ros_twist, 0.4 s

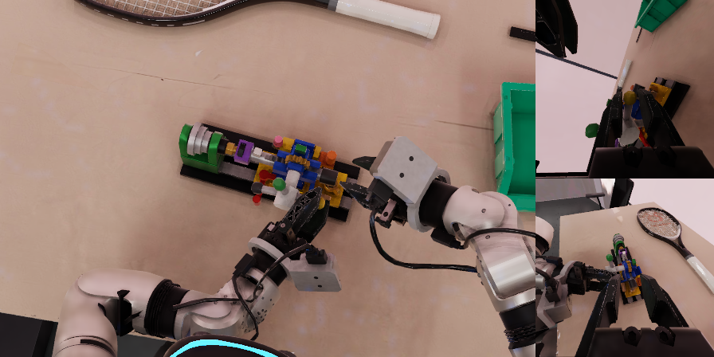R 317 -71 190, 29 80 -52, 95 -32 3, 27. L 299 -41 106, 89 -43 -13, -30 -36 -88, 20. Camera 81 -19 936, 27 6 -96, 22 -98 0

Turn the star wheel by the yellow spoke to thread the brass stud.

right_twist: {linear: {x: 0.000, y: 0.000, z: 0.000}, angular: {x: 0.00, y: 0.00, z: 0.00}}
right_gripper: {position: 0.028}
left_twist: {linear: {x: 0.000, y: 0.000, z: -0.021}, angular: {x: 0.32, y: -0.02, z: 0.00}}
left_gripper: {position: 0.020}
